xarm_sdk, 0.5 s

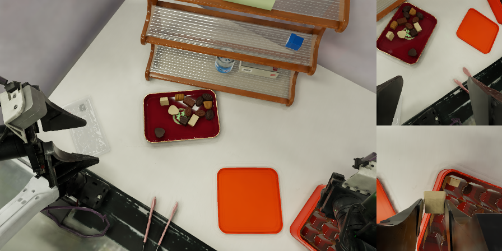R 333 -315 126, 65 0 -76, 18 -97 15, 27. L 135 213 319, 70 -56 -44, -50 -83 24, 86. Camera 150 -2 761, 23 14 -96, 51 -86 0
right.set_servo_cartesian([333.3, -315.2, 125.7, 168.8, -39.2, 17.4])
right.set_gripper_position(268)
left.set_servo_cartesian([134.6, 212.8, 318.8, 151.4, -59.9, -6.1])
left.set_gripper_position(850)

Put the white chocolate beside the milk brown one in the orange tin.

right.set_servo_cartesian([332.5, -401.9, 115.0, 165.5, -41.9, 9.6])
right.set_gripper_position(160)
left.set_servo_cartesian([134.6, 212.8, 318.7, 151.5, -59.9, -6.2])
